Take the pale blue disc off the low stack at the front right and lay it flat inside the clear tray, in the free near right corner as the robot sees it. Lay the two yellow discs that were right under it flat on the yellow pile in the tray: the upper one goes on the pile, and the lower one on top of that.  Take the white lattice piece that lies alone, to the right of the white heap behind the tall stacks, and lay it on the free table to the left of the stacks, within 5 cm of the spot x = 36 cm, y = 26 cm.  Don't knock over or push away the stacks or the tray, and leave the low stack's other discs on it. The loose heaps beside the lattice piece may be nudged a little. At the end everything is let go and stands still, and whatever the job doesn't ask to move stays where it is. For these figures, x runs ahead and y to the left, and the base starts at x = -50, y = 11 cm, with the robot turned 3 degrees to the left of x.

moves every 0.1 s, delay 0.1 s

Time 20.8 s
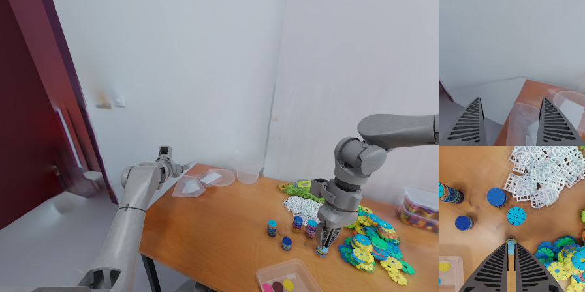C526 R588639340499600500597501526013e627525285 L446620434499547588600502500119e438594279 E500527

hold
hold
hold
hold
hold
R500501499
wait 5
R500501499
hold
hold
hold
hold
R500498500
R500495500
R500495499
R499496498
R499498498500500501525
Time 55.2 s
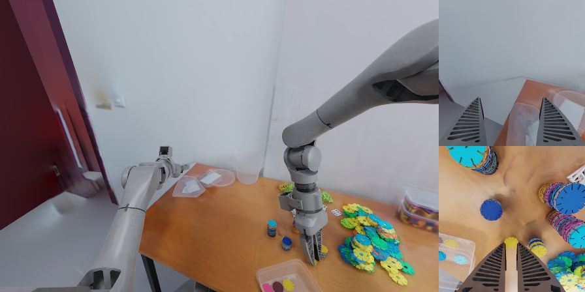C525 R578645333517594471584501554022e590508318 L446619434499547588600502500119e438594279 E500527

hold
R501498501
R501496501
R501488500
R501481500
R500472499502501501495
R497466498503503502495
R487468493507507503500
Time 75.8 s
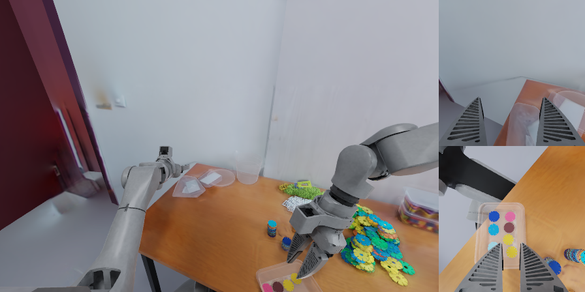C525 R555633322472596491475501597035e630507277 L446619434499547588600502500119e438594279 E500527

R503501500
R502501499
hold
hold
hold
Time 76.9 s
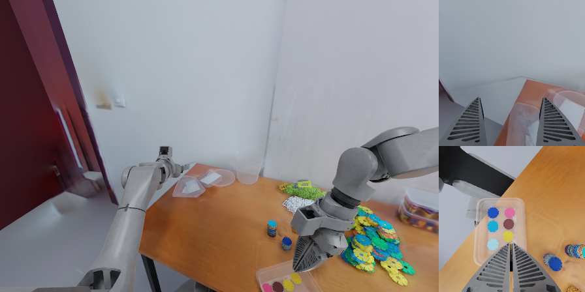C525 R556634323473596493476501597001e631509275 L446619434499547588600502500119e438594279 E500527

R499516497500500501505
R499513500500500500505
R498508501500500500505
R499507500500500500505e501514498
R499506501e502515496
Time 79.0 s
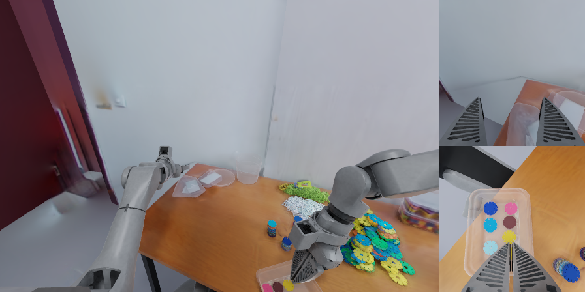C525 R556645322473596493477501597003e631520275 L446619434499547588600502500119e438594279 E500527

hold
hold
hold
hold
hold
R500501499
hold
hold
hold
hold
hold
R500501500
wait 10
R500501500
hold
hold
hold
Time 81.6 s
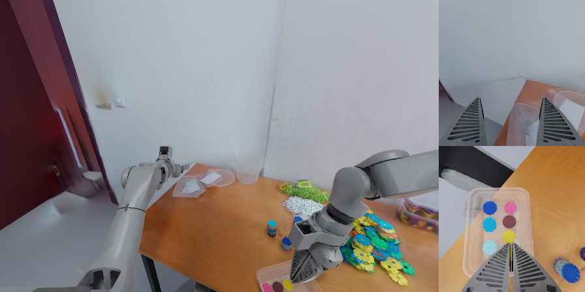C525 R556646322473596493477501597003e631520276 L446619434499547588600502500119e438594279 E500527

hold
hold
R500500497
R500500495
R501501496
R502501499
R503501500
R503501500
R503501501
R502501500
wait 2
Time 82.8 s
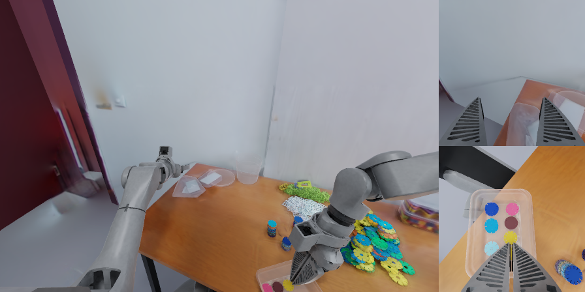C525 R556646321473596493477501597003e631520275 L446619434499547588600502500119e438594279 E500527

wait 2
R501500498
R502500496
R501500497
R500500498
hold
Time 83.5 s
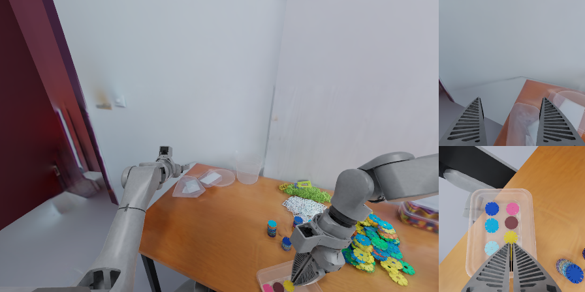C525 R557646320473596493477501597003e632521274 L446619434499547588600502500119e438594279 E500527

hold
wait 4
R499500501501500501512
R499499504503500501512
R499499503503500501509
hold
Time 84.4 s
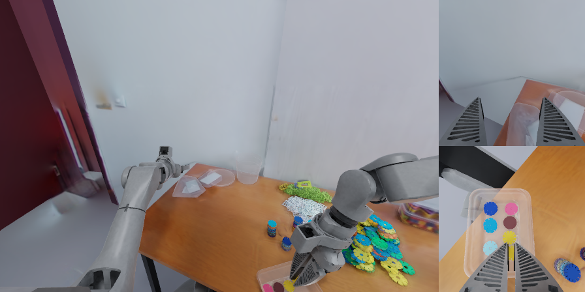C525 R556646321472596495477498597012e632521273 L446619434499547588600502500119e438594279 E500527

hold
hold
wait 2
R499500501500500500508
R499500502500500500508
R500500501500500500506
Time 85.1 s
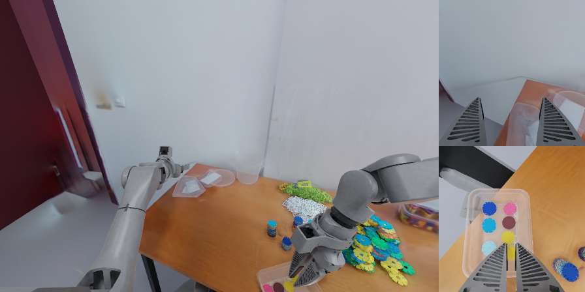C525 R556646322472596496477497597017e632521272 L446619434499547588600502500119e438594279 E500527

hold
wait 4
R500500499499500500510
R500500499499500500510
R500500499500500500508
R500500500500500500506
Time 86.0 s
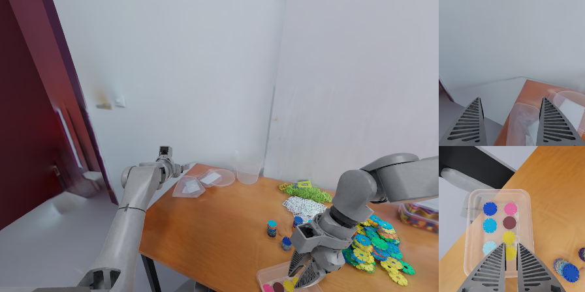C525 R556645321472596495477498597023e632521272 L446619434499547588600502500119e438594279 E500527

R500500500500500500505
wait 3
R500499501
R500497501
R501497498498500500500
R502498496496500500500
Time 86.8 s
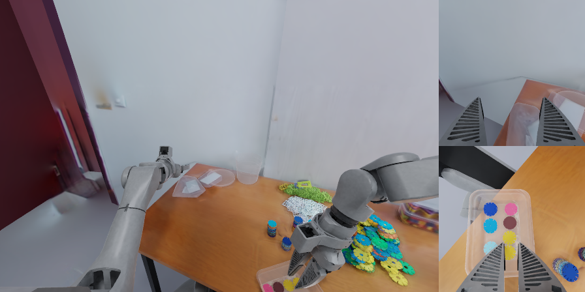C525 R557645321473596495476498597027e632521272 L446619434499547588600502500119e438594279 E500527

R500499498
R498500499
R497499499
R497499500
R497498500
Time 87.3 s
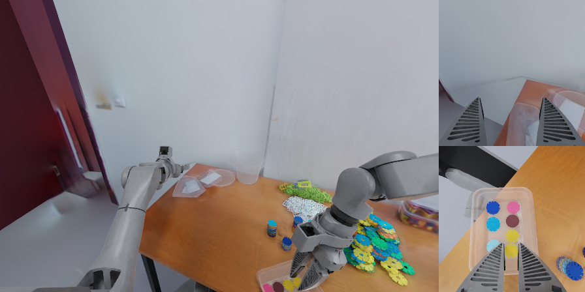C525 R558645320473596492477501597027e632520273 L446619434499547588600502500119e438594279 E500527

R497498500
R498499500
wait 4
R500501500
R500502500
R500502500
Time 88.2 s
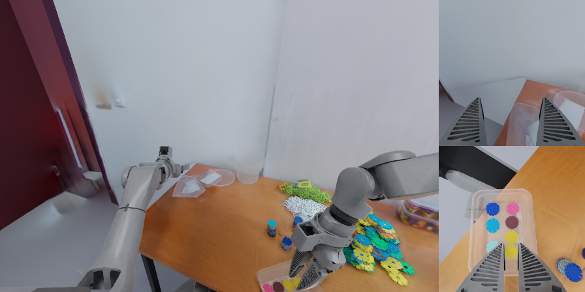C525 R557645320473596492476501597027e632520273 L446619434499547588600502500119e438594279 E500527

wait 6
R500500500
R500501500
R500501500
R500500499
hold
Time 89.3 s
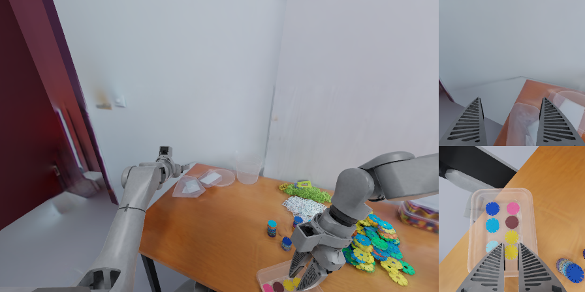C525 R557646320472596492476501597027e632521274 L446619434499547588600502500119e438594279 E500527

hold
hold
R500501499
hold
hold
hold
hold
hold
hold
hold
hold
hold
hold
hold
hold
hold
R501500500499500499500
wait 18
R502499500
R503499499
R503499500
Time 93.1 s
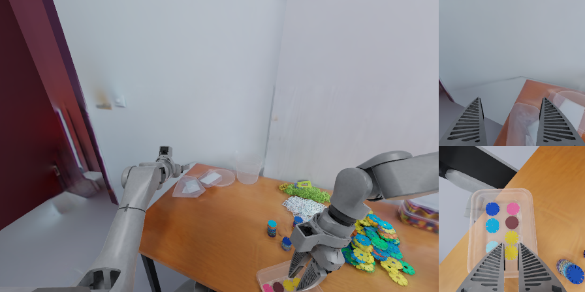C525 R557646320473596491476502597027e631520275 L446619434499547588600502500119e438594279 E500527

R502500501
R502500501
R502500502
R501500502
R501499502
hold
hold
hold
hold
R500500501
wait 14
R501500500
R501501500
hold
hold
hold
hold
R500499500
R500497500
R501497500
R502499499
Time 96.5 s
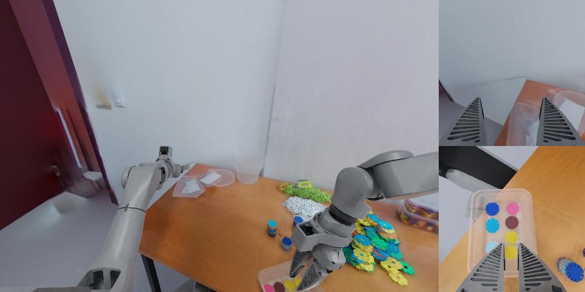C525 R557645321473596492476502597027e632520274 L446619434499547588600502500119e438594279 E500527

R501501498
R500502498
R500502499e501505496
Re501504496
R501501498
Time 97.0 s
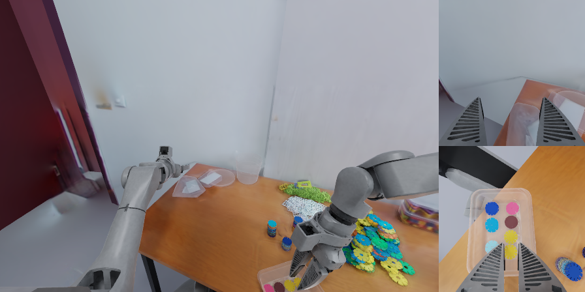C525 R557646321473596492476502597027e632521274 L446619434499547588600502500119e438594279 E500527

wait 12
R500500499
R500501499
R499500500
hold
hold
hold
hold
hold
R499500500501500500500
hold
hold
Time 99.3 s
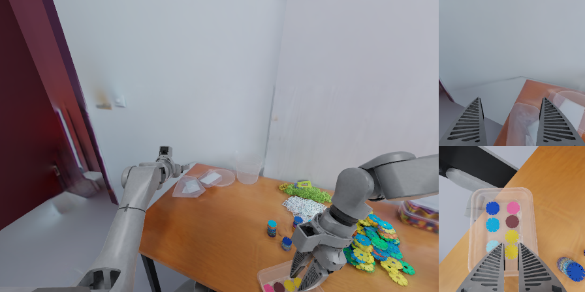C525 R558646320473596492476502597027e632522273 L446619434499547588600502500119e438594279 E500527

R501501500500501500495
R501501500500501500495
R501500500500500500494
R501500500500500500494
R501500500500500500495
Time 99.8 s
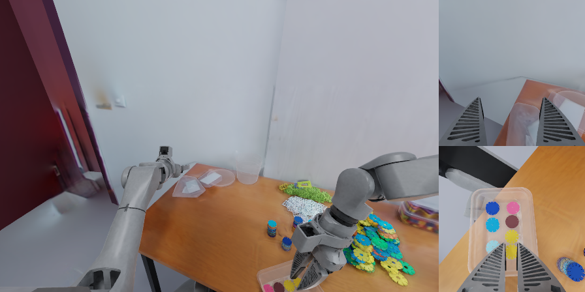C525 R558646320473596492477502597022e632522273 L446619434499547588600502500119e438594279 E500527

R500500500500500500495
R500500500500500500507
hold
hold
hold
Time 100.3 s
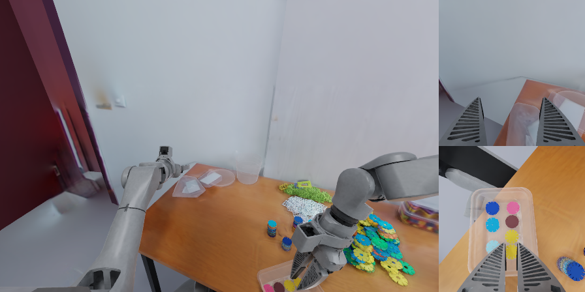C525 R558646320473596492477502597022e632522273 L446619434499547588600502500119e438594279 E500527

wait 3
R500499500
hold
hold
R500499500
R500498500
hold
R499498499
hold
hold
R500499499
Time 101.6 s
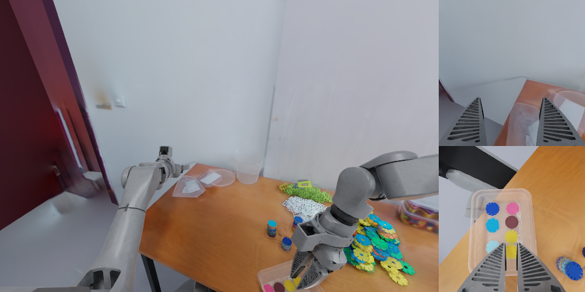C525 R558645320473596492477502597022e632522273 L446619434499547588600502500119e438594279 E500527

R499499499
R498499499
R496499499
R494499500
R493500499
R493500498
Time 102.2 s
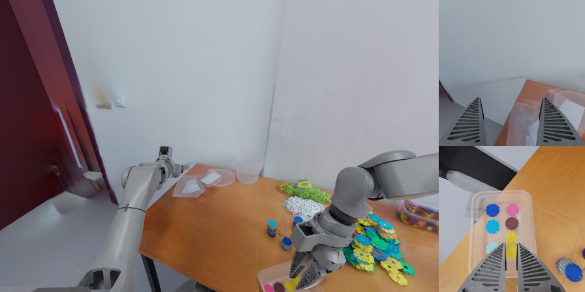C525 R557645320473596492477501597022e632521273 L446619434499547588600502500119e438594279 E500527

R493500498
R493499498
R493499498
R493499499
R493500498
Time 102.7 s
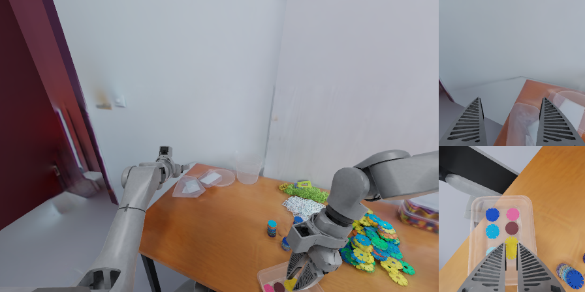C525 R554645319473596492477501597022e631521276 L446619434499547588600502500119e438594279 E500527

R493500498
R493500498
R494500498
R494500498
R495500499
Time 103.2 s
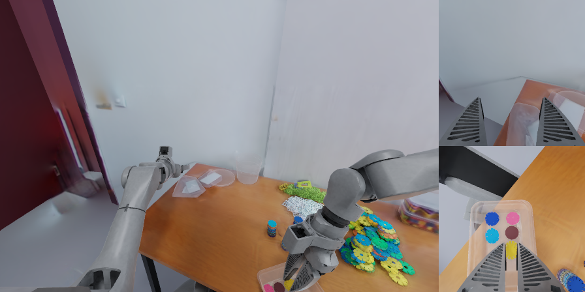C525 R552645319473596492477501597022e631521278 L446619434499547588600502500119e438594279 E500527

R495500499
R496500499
R497500499
R498499500
R498499500
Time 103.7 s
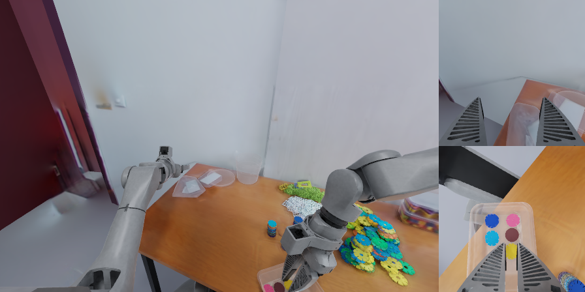C525 R551645319473596492477502597022e630521279 L446619434499547588600502500119e438594279 E500527

R498499500500500501514
R498499500500500501506
hold
hold
hold
hold
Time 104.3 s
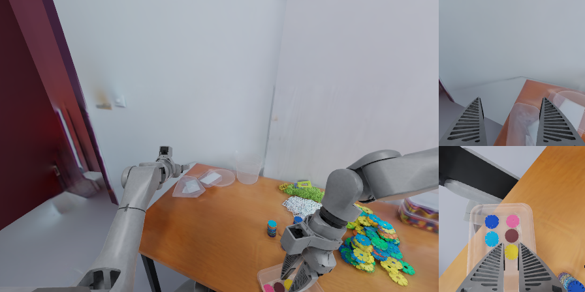C525 R550645319473596492477501597028e630521278 L446619434499547588600502500119e438594279 E500527

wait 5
R502492500
R505485501
R508471505
R510462507
R510466513502508499500
R511476516501515497500
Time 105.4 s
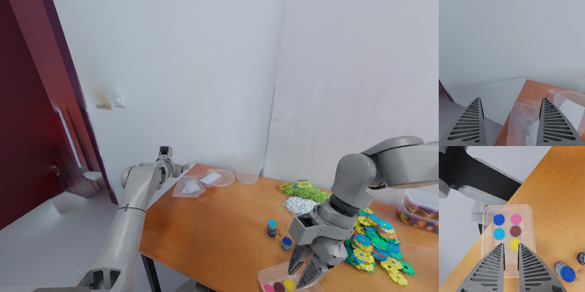C525 R554635318473596491478503598028e632520271 L446619434499547588600502500119e438594279 E500527

R513487511499519496500
R514493512499519496500
R514497510499520496511
R514500509498520496511
R515502507497520496506
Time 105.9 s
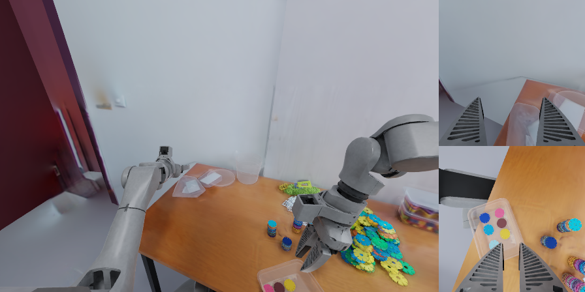C525 R560629323476597497507504600032e633520269 L446619434499547588600502500119e438594279 E500527

R517504507497520496500
R518504507497520495500e497491511
R517503507497520495500e496488513
R518501512499519495500
R517501511499519495500
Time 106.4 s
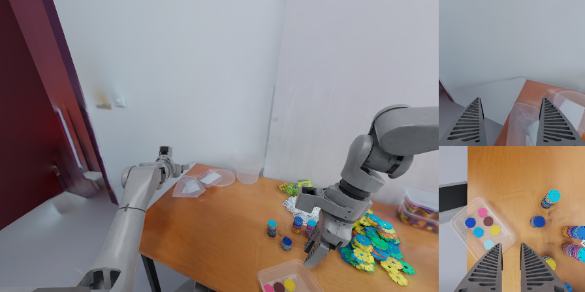C525 R567629327481598501546508589037e631518275 L446619434499547588600502500119e438594279 E500527

R517502508497519495500e496489511
R517502508497519495500e495485512
R516500513499519496500
R515499513499519496500
R515500511498519496500
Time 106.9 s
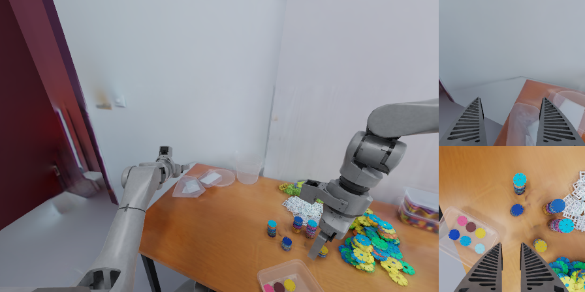C525 R574630331489599502574507567037e629514280 L446619434499547588600502500119e438594279 E500527

R515501511498519496500e495487509
R515501510498519496500e495487509
R515498514499519495500
R517499514499518496500
R518501514499517496500
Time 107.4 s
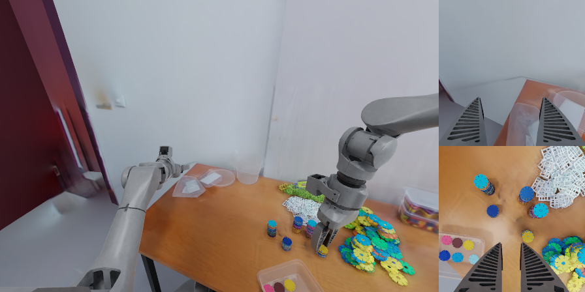C525 R580630334495600501593504537037e627510284 L446619434499547588600502500119e438594279 E500527

R516506512499510497500
R513511509500503499500
R509512506
R507510505
R506508503
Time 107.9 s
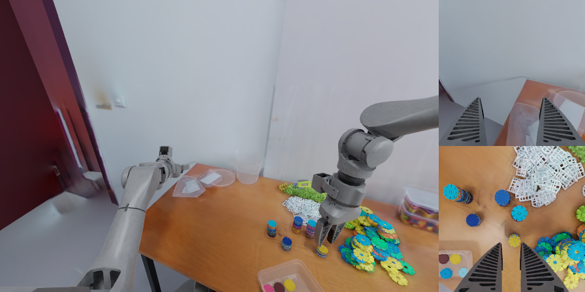C525 R586633339498600501597502525037e626510286 L446619434499547588600502500119e438594279 E500527

R503507501
R501506500
R500506501
R499506502
R499507502
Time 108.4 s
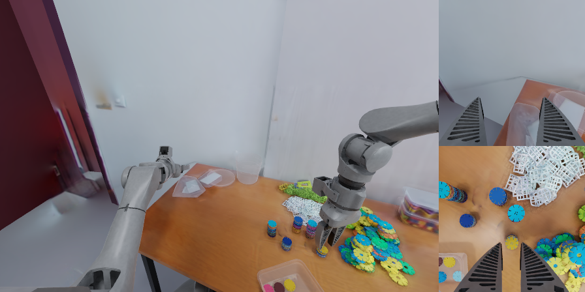C525 R588637339497600500597502525037e626512286 L446619434499547588600502500119e438594279 E500527

R500505502
R500502501
hold
R500499502
hold
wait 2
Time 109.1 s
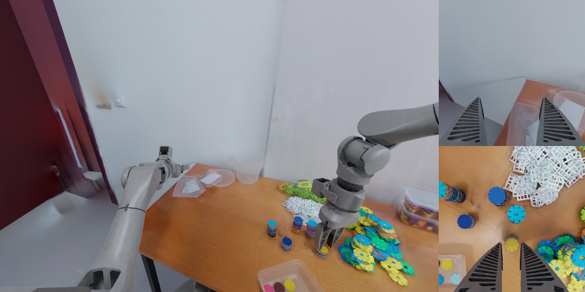C525 R588638340498600500597502525037e626512287 L446619434499547588600502500119e438594279 E500527

hold
hold
hold
R500503499499500499477
R500506499499500499477
R500507498499500499491
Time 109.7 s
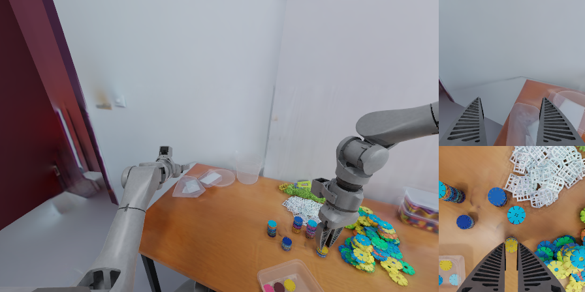C525 R588639340499600500596501526017e625512288 L446619434499547588600502500119e438594279 E500527

R500504499
R500502500
hold
hold
hold
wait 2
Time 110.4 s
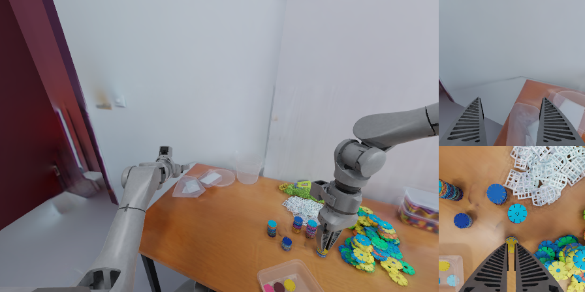C525 R588640339499600499596501527013e625513289 L446619434499547588600502500119e438594279 E500527

hold
hold
hold
hold
R500501500
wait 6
R499501500
hold
hold
hold
hold
R500498500
R500495500
R500495500500500501525
R500497498500500501525
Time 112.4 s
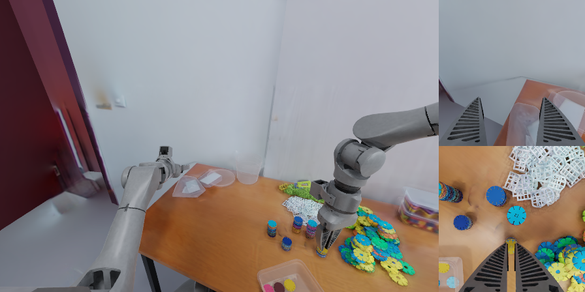C525 R588640340499600500597501526019e625513289 L446619434499547588600502500119e438594279 E500527

R502499498500500500514
R503500499
R503500499
R503500499
R503500499
R502501499
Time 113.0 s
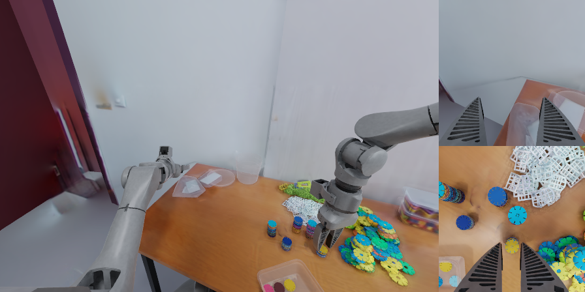C525 R587639340498600500597502526037e625513288 L446619434499547588600502500119e438594279 E500527

R501502499
R501503498
R501505499
R500505499
R499503500
R499502501
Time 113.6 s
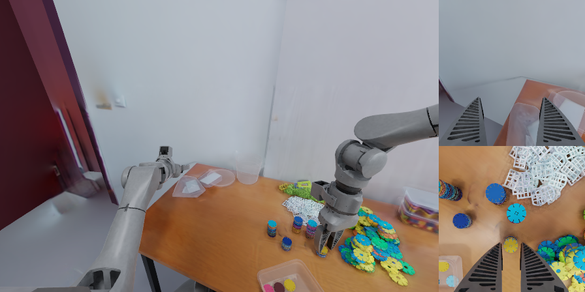C525 R588641339499600500596501526037e625513288 L446619434499547588600502500119e438594279 E500527

R499501501
R499501501
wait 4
R500500500500500500495
R500500500500500500495
R500500500500500500494
R500500500500500500494
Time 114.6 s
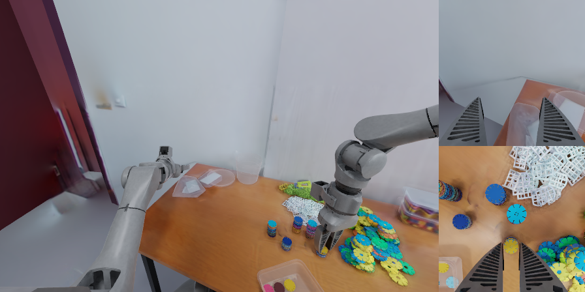C525 R588641340498600500597502526032e625513288 L446619434499547588600502500119e438594279 E500527

R499500500500500500494
R499500500500500500494
R500500500500500500495
R500500500500500500495
R500500500500500500495
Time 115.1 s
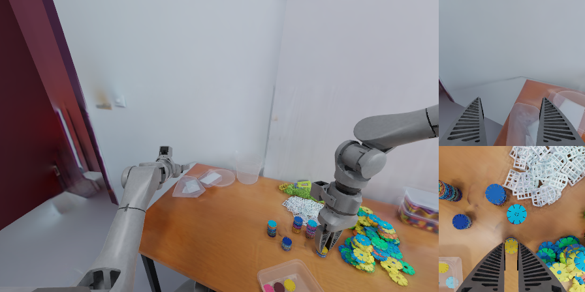C525 R588641340499600500597502526026e625513288 L446619434499547588600502500119e438594279 E500527

R500500500500500500507
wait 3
R499499500
R499498500
R499498500
R500497500
R500496500
R499495499
